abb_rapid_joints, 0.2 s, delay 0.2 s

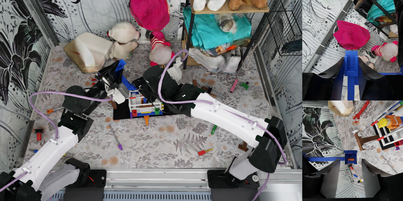R joints 54 89 82 -27 21 86, 290 61 276, 74 42 -53, -28 -52 -81, 39. L joints -25 56 38 30 19 50, 320 124 354, 71 -68 19, -28 -51 -81, 23. Camera -157 -10 963, 49 3 -87, 1 -100 -3
T_ROB_R: MoveAbsJ [54.4,89.1,81.7,-27.1,20.9,86.2], vmax, fine, tool0;
T_ROB_R: g_MoveTo 39.2;
T_ROB_L: MoveAbsJ [-24.9,56.0,37.7,30.2,18.7,50.2], vmax, fine, tool0;
T_ROB_L: g_MoveTo 22.6;

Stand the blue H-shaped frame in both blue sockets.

T_ROB_R: MoveAbsJ [53.8,89.2,81.3,-26.2,21.3,85.8], vmax, fine, tool0;
T_ROB_R: g_MoveTo 39.0;
T_ROB_L: MoveAbsJ [-24.9,56.0,37.7,30.0,18.7,50.2], vmax, fine, tool0;
T_ROB_L: g_MoveTo 0.0;
